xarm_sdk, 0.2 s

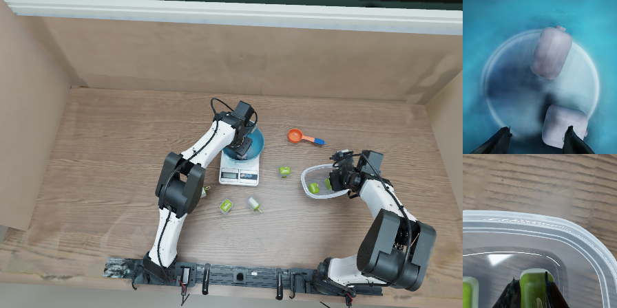R 351 -319 74, 49 14 -86, 26 -97 -1, 16. L 444 33 84, 21 -12 -97, -50 -87 0, 34. Camera -18 32 928, 46 3 -89, 5 -100 0
right.set_servo_cartesian([350.8, -319.4, 74.0, -179.3, -30.7, 14.5])
right.set_gripper_position(148)
left.set_servo_cartesian([443.8, 33.3, 84.3, 179.9, -14.3, -30.0])
left.set_gripper_position(322)

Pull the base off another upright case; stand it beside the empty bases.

right.set_servo_cartesian([356.6, -321.9, 102.0, -181.2, -32.9, 16.4])
right.set_gripper_position(155)
left.set_servo_cartesian([451.0, 29.7, 114.3, 180.2, -17.4, -30.0])
left.set_gripper_position(324)
